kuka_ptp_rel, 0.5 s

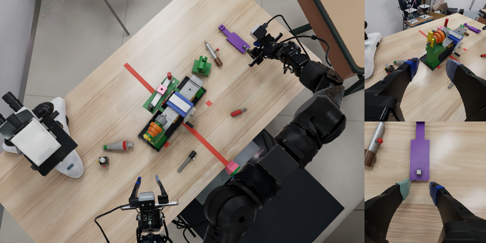R joints 14 45 -23 44 46 18 -6, 327 -362 49, 64 3 -77, 4 -100 0, 31. L joints 46 -59 -11 93 -30 -30 -36, 215 238 218, 75 -61 -26, -63 -78 0, 44. Camera 67 239 1402, 17 -16 -97, -69 -72 0

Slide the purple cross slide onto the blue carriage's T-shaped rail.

R: PTP_REL {A1 6.96, A2 -4.06, A3 -2.89, A4 -11.12, A5 -3.55, A6 3.13, A7 3.89}
R: GRIP(29.7)
